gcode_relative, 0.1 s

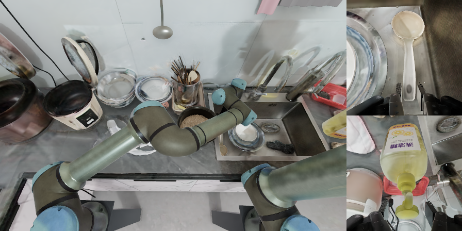R 442 -832 466, 59 -23 -78, 38 93 1, 60. L 524 -291 58, -33 8 -94, 10 99 5, 27. Camera 68 -4 943, 51 3 -86, 3 -100 -2

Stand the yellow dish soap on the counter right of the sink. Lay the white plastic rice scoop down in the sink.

T1 G91 G1 X-9.4 Y4.7 Z12.3 A0.0 B0.0 C0.0 S59.6
T2 G91 G1 X0.0 Y0.0 Z0.0 A0.0 B0.0 C0.0 S33.8
